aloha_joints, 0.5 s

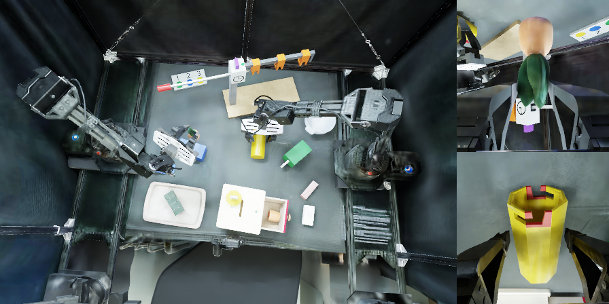R joints -16 19 16 8 55 73, 70 -76 32, -12 1 -99, -4 -100 0, 64. L joints -31 -11 40 57 76 66, 29 161 201, 73 -37 -58, 48 87 4, 30. Camera -275 21 1054, 27 2 -96, 7 -100 0
[-0.543, -0.199, 0.704, 0.990, 1.330, 1.149, 0.46, -0.271, 0.328, 0.280, 0.140, 0.955, 1.281, 0.98]

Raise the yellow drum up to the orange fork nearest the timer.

[-0.543, -0.199, 0.704, 0.990, 1.330, 1.149, 0.00, -0.271, 0.330, 0.288, 0.141, 0.950, 1.276, 1.00]
